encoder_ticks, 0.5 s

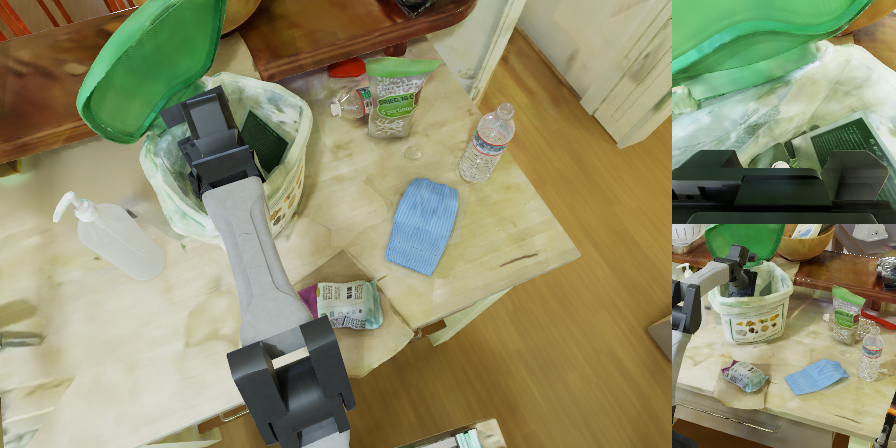R joints 6 131 122 -37 -5 -7, 577 75 136, 68 16 -71, 26 -96 3, 41. Camera 150 1 769, 42 -12 -90, -26 -97 0
2121,3540,3441,1625,1990,1966,41

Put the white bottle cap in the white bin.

2123,3536,3439,1641,1969,1970,40
